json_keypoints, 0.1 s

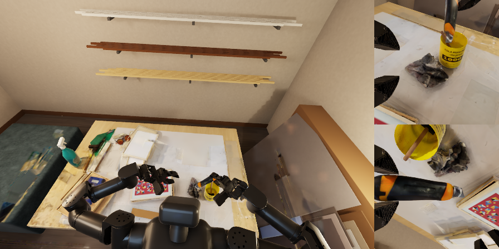R 374 -199 247, 58 41 -70, 43 58 70, 43. L 367 56 222, 24 -65 -72, -40 61 -69, 42. Camera -122 -14 1241, 70 1 -71, 5 -100 4
{"right": {"points": [304.3, -248.2, 330.7, 360.9, -217.2, 224.7, 388.0, -180.8, 268.7]}, "left": {"points": [338.4, 134.5, 308.0, 355.1, 74.8, 200.8, 379.6, 37.3, 243.3]}}

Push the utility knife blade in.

{"right": {"points": [301.2, -257.7, 334.2, 373.7, -209.0, 251.3, 378.0, -195.6, 265.4]}, "left": {"points": [338.0, 189.1, 315.6, 348.8, 136.5, 196.4, 405.0, 87.4, 268.1]}}
